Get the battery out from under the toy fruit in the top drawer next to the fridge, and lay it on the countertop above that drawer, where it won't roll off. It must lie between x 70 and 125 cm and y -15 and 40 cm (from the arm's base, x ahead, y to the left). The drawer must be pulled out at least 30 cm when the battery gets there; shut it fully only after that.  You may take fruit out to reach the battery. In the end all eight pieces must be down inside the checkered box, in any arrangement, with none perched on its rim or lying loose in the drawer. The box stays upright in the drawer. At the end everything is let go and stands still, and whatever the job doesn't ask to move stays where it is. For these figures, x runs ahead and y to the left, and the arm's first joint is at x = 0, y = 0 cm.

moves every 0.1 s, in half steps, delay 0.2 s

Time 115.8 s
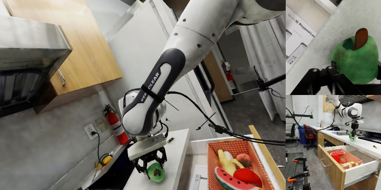C504 R473591364491600499401491487055e578485312

R491500499
R496502500
hold
R501502505
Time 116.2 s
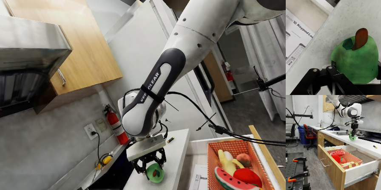C504 R471590363490599499401490488055e578485312

R503502507
R503502507
R503502507
R503502507
R503502507
R504502505
R503502502
hold
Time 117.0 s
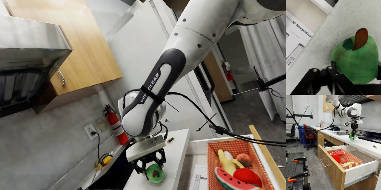C504 R471591363489599500401489488055e578485312

hold
hold
hold
hold
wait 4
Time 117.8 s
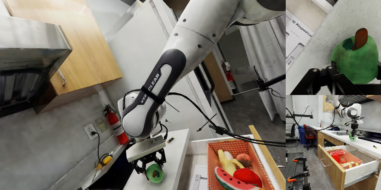C504 R471591364490599500401490488055e578485311

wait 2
R507484497
R510472495
R538452495502498501490
R565436493
R614444497502492504490
R653458502506488506490
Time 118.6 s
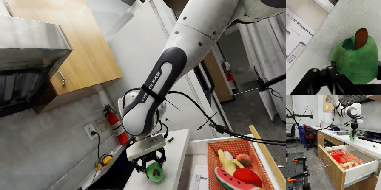C504 R475587365489599502401490488055e582480310

R686478505508484507490
R706492503509482505490
R714504499508480507490
R711510495509478508490
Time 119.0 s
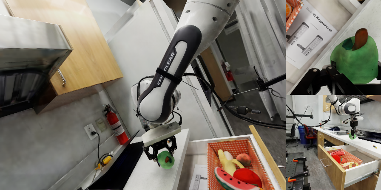C504 R497586369487599507402488483055e595468308

R707520495509478508490
R700526495509478508490
R694530496509480508490
R688532499511480509490
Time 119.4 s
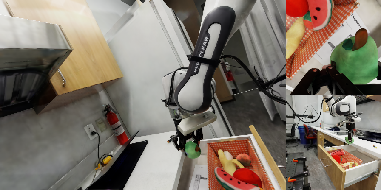C504 R523591371484598510404487475055e607460306

R655540498508484510490
R623548498506486509490
R572560497506490506490
R533572499504492505490
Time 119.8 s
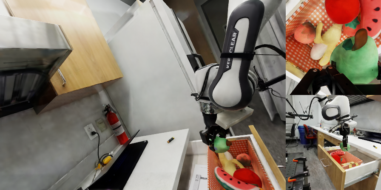C504 R549599372480597513406485468055e615456306

R506584501503494502490
R494596506
R489588510
R483576516
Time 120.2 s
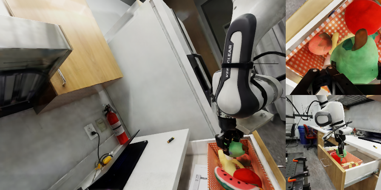C504 R556609369479597515407485465055e612459311

R481558519
R480546518
R480530518
R479518515
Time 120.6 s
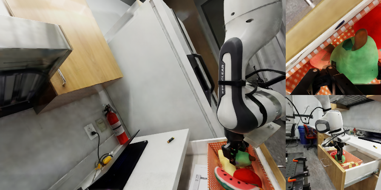C504 R556619369480597515407486465055e607464318

R480508514500498504515
R480502514500498504515
R481500512500500504515
R483500513500500504509
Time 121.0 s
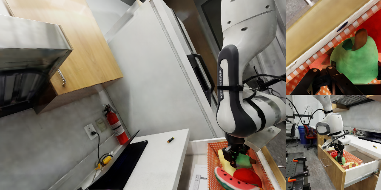C504 R556621369480597514408486464061e606466322

R484500511
R484500511
R487488511
R490476508
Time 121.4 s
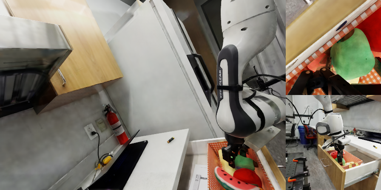C504 R556621370480597514408486465070e606466322

R496440502498498503514
R502406497498498503514
R498370476498482499511
R493344454498466496500
